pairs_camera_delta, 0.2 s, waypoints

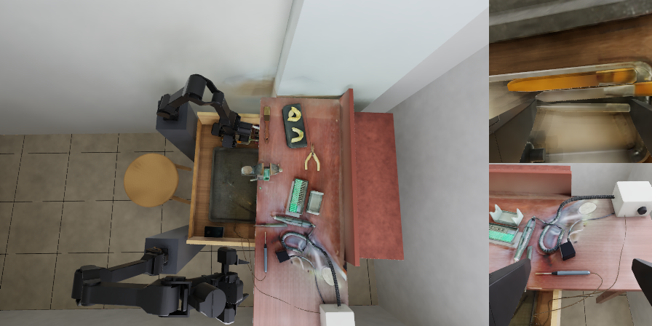R 2 345 709, 76 14 63, -2 98 -19, 86. L -66 -139 1239, 1 18 98, -98 -21 5, 73. Camera 1041, 0 -18 -98

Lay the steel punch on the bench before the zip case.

R: position x=+0 y=+0 z=+0 grip=+1 | L: position x=+0 y=+0 z=+0 rotation rx=+0.0 ry=-0.1 rz=+0.1 grip=-13
